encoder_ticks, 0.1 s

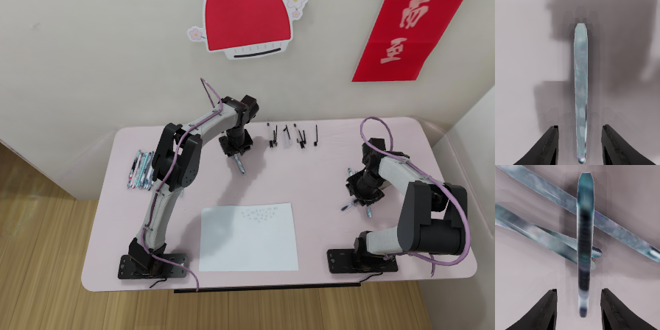R joints -7 80 38 -48 0 55, 197 -333 41, 0 0 -100, -88 -47 -1, 31. L joints -33 136 112 -67 0 -55, 378 60 39, -1 1 -100, 36 -93 -2, 30. Camera -160 25 934, 48 0 -88, -2 -100 -1
1972,2959,2484,1502,2045,2678,31,1667,3594,3317,1288,2045,1422,30

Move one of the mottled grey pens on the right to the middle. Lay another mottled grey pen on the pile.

1972,2975,2460,1525,2051,2684,30,1667,3594,3317,1288,2045,1422,30
